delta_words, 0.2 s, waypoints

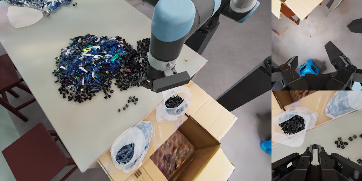R 71 463 249, 1 100 1, -95 1 -31, 10. L 566 268 283, 1 100 1, 3 -1 100, 85. Camera 552, 0 89 45, 100 0 0

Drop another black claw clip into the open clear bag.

R right 33 up 24 near 5 tipnear 1 ccw 3 close 9 L right 0
